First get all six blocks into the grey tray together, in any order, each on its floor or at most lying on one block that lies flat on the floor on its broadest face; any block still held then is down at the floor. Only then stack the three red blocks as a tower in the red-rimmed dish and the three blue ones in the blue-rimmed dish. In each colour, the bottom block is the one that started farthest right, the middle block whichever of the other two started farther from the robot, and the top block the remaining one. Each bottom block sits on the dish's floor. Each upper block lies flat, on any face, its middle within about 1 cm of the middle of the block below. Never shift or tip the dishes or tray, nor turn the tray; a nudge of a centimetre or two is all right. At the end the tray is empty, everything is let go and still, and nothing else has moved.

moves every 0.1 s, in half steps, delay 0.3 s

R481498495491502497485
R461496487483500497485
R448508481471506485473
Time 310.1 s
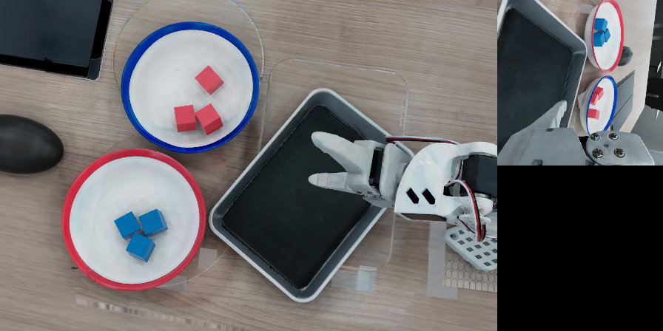C579 R511650275422561512559579482114

R439514476464512478482
R424520473447530465473
R413524471437546454482
R407528470434558451473
R407530468438566450482
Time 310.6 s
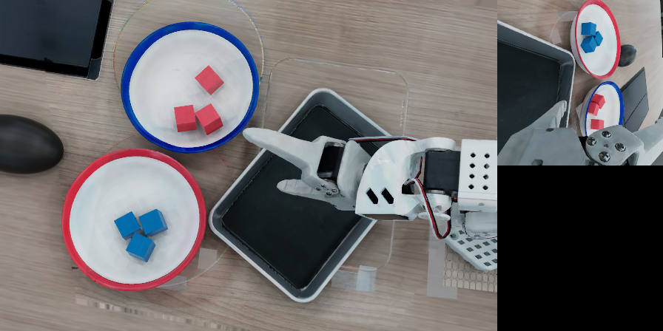C579 R502650274427568508560569460083

R413528469451560456474
R419526468463554462482
R430526472472542470480
R438526475481534475488
R462530480489518484493
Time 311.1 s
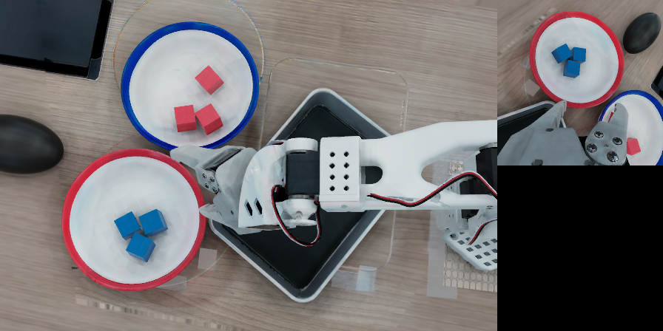C579 R484652271449586501545528415045

R483534485495508493500
R498524490
R500504490
R498498488
R498498490
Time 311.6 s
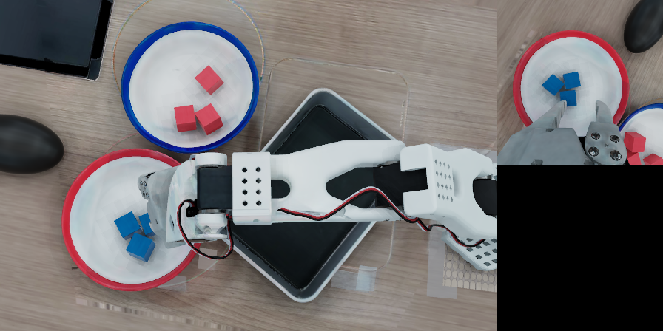C579 R474657268460592501529513405030

R496496491
R498496490
R499498494
R499498496
hold
hold
